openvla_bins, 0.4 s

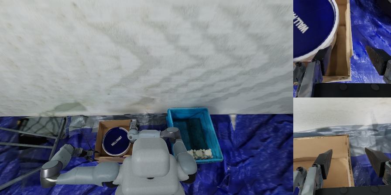R -125 271 1550, -1 -18 98, 100 -2 1, 61. L -444 549 1343, 66 42 63, 2 83 -56, 61. Camera 1650, -1 -56 -83

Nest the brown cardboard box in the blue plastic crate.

128 133 147 128 127 129 112 128 137 142 128 127 127 113
